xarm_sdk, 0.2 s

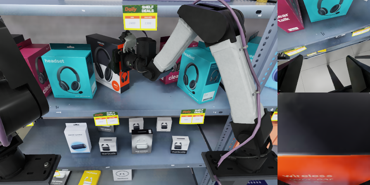R 440 76 131, 69 72 -3, 72 -69 0, 62. L 170 341 201, 82 -26 -51, -30 -95 0, 86. Camera -256 -4 424, 84 -3 -55, -3 -100 1
right.set_servo_cartesian([439.9, 76.0, 130.8, 176.7, -88.3, 49.6])
right.set_gripper_position(608)
left.set_servo_cartesian([169.6, 341.5, 200.7, 179.6, -59.5, -17.2])
left.set_gripper_position(839)

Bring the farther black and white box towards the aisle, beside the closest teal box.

right.set_servo_cartesian([425.0, 61.1, 148.0, 60.8, -89.1, 168.5])
right.set_gripper_position(206)
left.set_servo_cartesian([169.4, 341.2, 200.6, 179.6, -59.5, -17.1])
left.set_gripper_position(850)
